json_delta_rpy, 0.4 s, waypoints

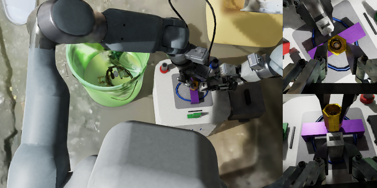R 455 -138 271, -19 74 -65, 97 24 -1, 22. L 446 -100 298, -9 -35 -93, -96 28 -1, 25. Camera -5 9 1450, 32 5 -95, 16 -99 0

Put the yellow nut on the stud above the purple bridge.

{"right": {"position": {"x": -0.3, "y": 0.4, "z": 0.3}, "rotation": {"roll": 0.1, "pitch": 0.0, "yaw": 0.1}, "grip": 0.00}, "left": {"position": {"x": 0.2, "y": 0.6, "z": -2.1}, "rotation": {"roll": 0.5, "pitch": 0.2, "yaw": -13.9}, "grip": 0.37}}
